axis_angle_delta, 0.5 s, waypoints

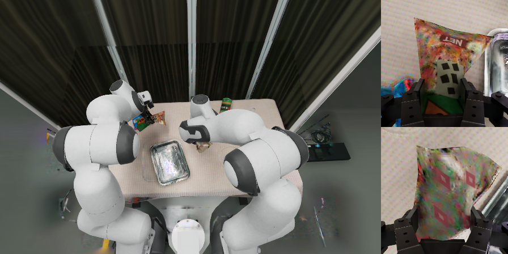R 463 -48 129, -2 -1 -100, -78 63 1, 57. L 576 227 151, 12 -30 -95, -92 -38 1, 41. Camera -102 -14 1135, 54 1 -84, 2 -100 0

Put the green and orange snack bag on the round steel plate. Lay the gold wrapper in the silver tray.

right position: -3.1 5.9 -1.0; rotation: 0.16 -0.67 0.72 2.2; gripper: 5.6
left position: 4.2 1.5 0.4; rotation: -0.06 -0.06 1.00 11.1; gripper: 4.1
